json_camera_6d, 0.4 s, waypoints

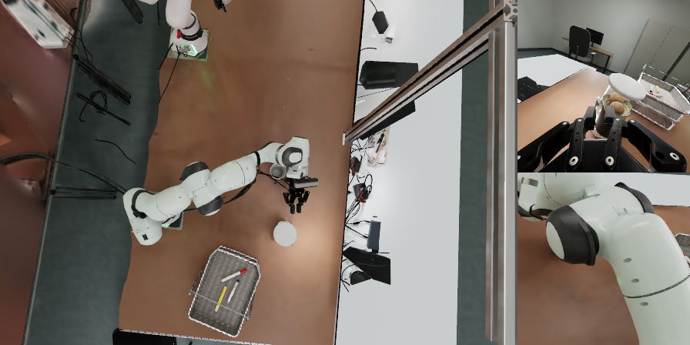R 184 188 1322, -1 98 22, -93 7 -36, 15. Camera 1531, 0 -10 -100
{"arm": {"position": [0.184, 0.188, 1.322], "rotation": [0.361, 0.205, -0.910, -0.932, 0.068, -0.355], "gripper": 0.015}}

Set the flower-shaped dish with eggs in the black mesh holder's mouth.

{"arm": {"position": [0.183, 0.173, 1.320], "rotation": [0.364, 0.208, -0.908, -0.931, 0.065, -0.359], "gripper": 0.016}}
